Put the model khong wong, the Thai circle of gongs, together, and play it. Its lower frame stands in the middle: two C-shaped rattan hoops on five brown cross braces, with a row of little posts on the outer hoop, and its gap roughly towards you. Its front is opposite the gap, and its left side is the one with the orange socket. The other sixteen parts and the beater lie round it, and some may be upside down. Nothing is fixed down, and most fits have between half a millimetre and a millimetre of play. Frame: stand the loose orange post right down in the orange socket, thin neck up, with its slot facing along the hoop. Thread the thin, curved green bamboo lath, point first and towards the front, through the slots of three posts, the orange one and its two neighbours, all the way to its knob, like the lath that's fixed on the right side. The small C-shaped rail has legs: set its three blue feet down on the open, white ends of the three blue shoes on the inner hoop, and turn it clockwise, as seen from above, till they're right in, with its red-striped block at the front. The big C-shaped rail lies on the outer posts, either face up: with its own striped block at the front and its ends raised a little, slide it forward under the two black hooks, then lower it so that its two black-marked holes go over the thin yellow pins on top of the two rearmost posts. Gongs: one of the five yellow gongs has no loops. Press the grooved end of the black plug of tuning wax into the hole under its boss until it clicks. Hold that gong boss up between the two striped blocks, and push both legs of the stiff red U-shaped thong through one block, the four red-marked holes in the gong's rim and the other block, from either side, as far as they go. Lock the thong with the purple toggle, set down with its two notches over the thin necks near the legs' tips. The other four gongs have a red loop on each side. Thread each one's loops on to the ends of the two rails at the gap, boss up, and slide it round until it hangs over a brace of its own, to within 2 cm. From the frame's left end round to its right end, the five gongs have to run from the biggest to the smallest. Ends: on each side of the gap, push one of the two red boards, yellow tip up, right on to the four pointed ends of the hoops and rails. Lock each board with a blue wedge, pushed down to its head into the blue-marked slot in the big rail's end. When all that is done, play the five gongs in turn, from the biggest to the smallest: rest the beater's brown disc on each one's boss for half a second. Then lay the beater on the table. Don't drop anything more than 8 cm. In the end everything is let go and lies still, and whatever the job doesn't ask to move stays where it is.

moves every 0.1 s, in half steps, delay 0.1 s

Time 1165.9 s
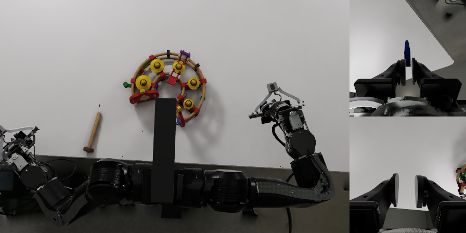C581 R577856319492589546402501481025e597797248 L366873291459584536430497429010e424831234

L583558521506496494491e615572559
L585554522504494490490e605556562
L567538521502496490491e574534547
L537518516502498494491e537514524
L512504509
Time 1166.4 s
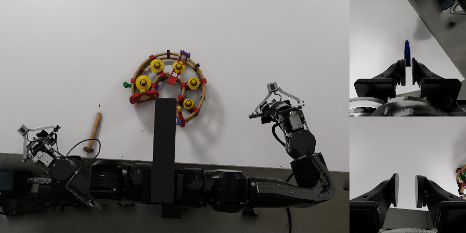C581 R577856319492589546402501481025e597797248 L381884294462586535432500426010e442842243

L502498504
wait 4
L502504502
L500508502
L500510502
L502512502
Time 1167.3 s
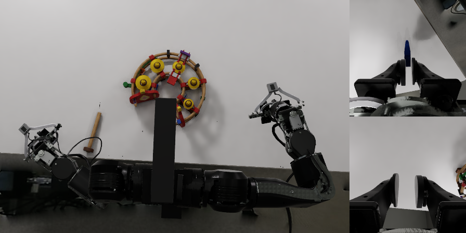C581 R577856319492589546402501481025e597797248 L381884294461585535433500426010e443842244

L502510502500504500491
L504510502
L504510502
L504510502
L504510500
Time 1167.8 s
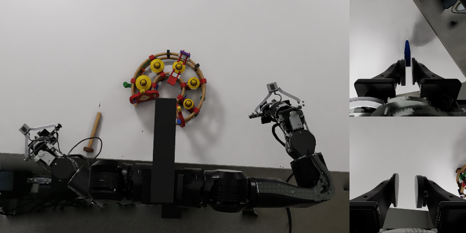C581 R577856319492589546402501481025e597797248 L380885294461585536432500427010e443842245

L504510502
L504510502
L504510502
L504508504
L504508504
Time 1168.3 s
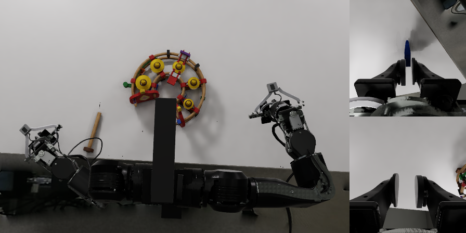C581 R577856319492589546402501481025e597797248 L380886294461585536432500427010e443842245

L506508504
L506510504
L506510504
L506510504
L504506504
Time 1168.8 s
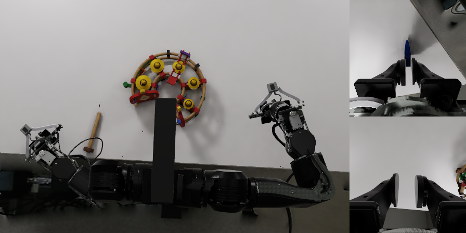C581 R577856319492589546402501481025e597797248 L380887294461585536432500427010e443842245

L504506502
L504504502
L504504502
L504502502
hold
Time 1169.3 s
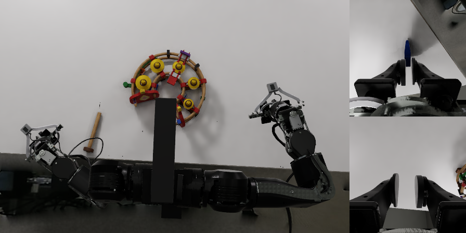C581 R577856319492589546402501481025e597797248 L381888295462585536432500427010e443842245

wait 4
L500500500500502500516
L500500500500502500516
L498500500500500500513
hold
hold
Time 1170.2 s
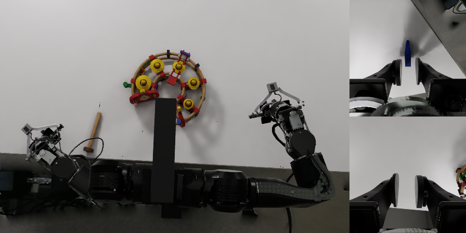C581 R577856319492589546402501481025e597797248 L381888295462585536431500428024e443842245

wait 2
L502488498
L502476496
L500468496
L500468492
L498466492
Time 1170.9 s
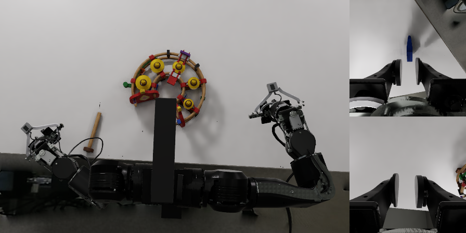C581 R577856319492589546402501481025e597797248 L382883295463585537430501429024e443842244

L498476492
L498478494500496502508
L498472492500496502508
L498468492
L498468492
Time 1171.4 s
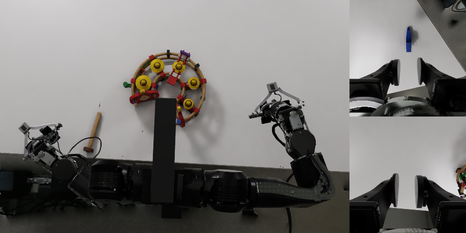C581 R577856319492589546402501481025e597797248 L383877294462585537431500428031e443842243

L498468492
L496476494
L496486494
L496494494
L496496496
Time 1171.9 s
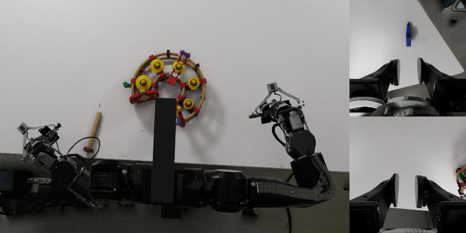C581 R577856319492589546402501481025e597797248 L383874294462585537431500428031e443842243

L496496496
L496496496
L498498496
L498498498
hold
L500500506e496498502
L505500524502506494500e482496503
